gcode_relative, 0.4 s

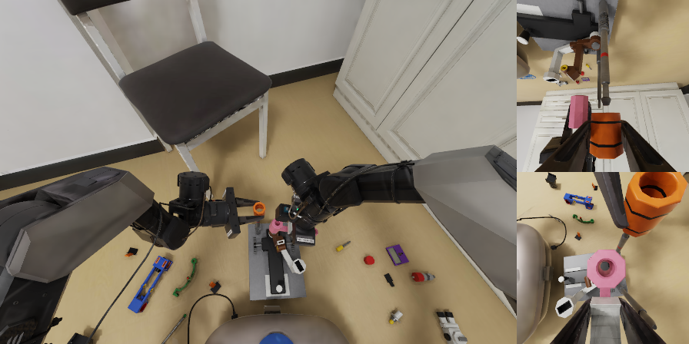R 366 -50 292, -3 21 -98, 100 -8 -5, 30. L 406 40 324, 19 -91 -38, 98 20 1, 32. Camera 230 40 823, 51 0 -86, -1 -100 0

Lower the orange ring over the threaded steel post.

T1 G91 G1 X0.0 Y0.0 Z0.0 A0.0 B0.0 C0.0 S13.8
T2 G91 G1 X-1.9 Y2.9 Z-28.1 A0.4 B0.9 C4.1 S16.1
